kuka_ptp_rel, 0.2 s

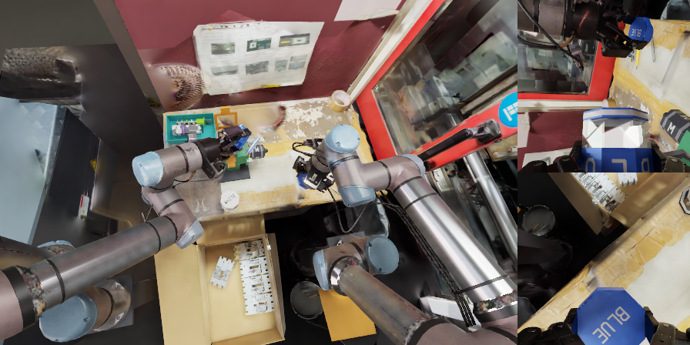R joints 95 -113 132 -108 -89 48, 288 -289 169, -1 1 -100, 68 74 0, 68. L joints 28 -80 122 -199 -93 -90, 406 -70 302, 38 -83 -41, -20 36 -91, 67. Camera 63 10 982, 32 -15 -94, -17 -98 10

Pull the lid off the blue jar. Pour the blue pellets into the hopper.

R: GRIP(27.9)
L: PTP_REL {A1 -7.96, A2 -0.18, A3 -2.18, A4 6.37, A5 11.41, A6 4.35}
L: GRIP(26.8)
